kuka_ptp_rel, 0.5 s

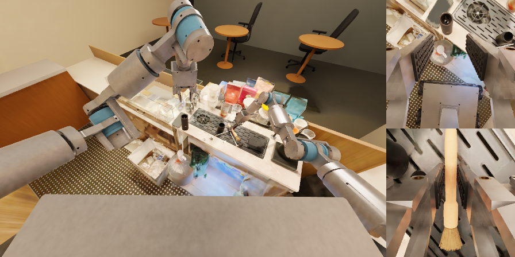R joints 157 -85 -83 -18 7 75 -27, 663 -285 22, 20 17 -96, 33 -94 -10, 15. L joints -158 -115 144 -71 -25 117 -70, 549 39 385, 39 3 -92, 9 -100 0, 40. Torso joints 127. Base. Camera 55 1 781, 62 0 -78, 1 -100 0

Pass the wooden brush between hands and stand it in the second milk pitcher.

R: PTP_REL {A1 1.83, A2 -0.23, A3 0.01, A4 -8.81, A5 -0.61, A6 10.97, A7 1.69}
R: GRIP(8.2)
L: GRIP(39.3)
